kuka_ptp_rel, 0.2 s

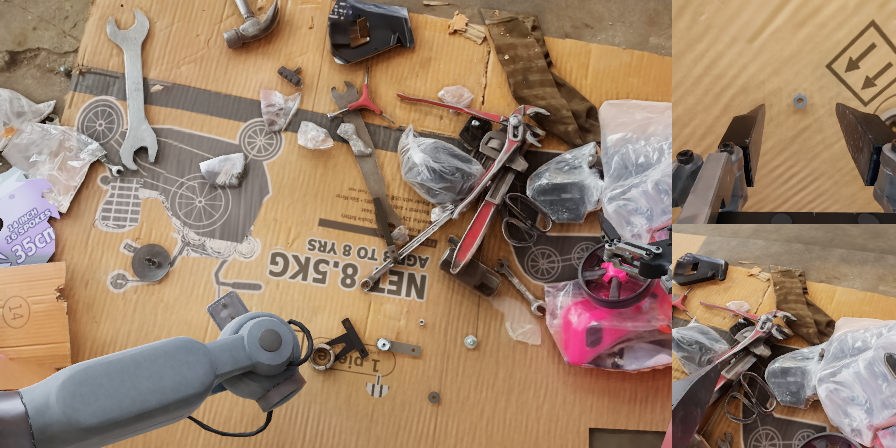R joints -95 54 38 107 28 -20 -13, 418 -322 250, 78 22 -58, 26 -96 -2, 101. L joints 49 -50 44 -97 -121 -14 -64, 195 142 36, 0 3 -100, 63 -77 -2, 47. Camera 126 42 1218, 24 2 -97, 6 -100 0

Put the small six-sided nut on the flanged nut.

L: PTP_REL {A1 0.09, A2 -0.78, A3 0.14, A4 1.32, A5 0.36, A6 -0.02, A7 0.28}
L: GRIP(19.6)
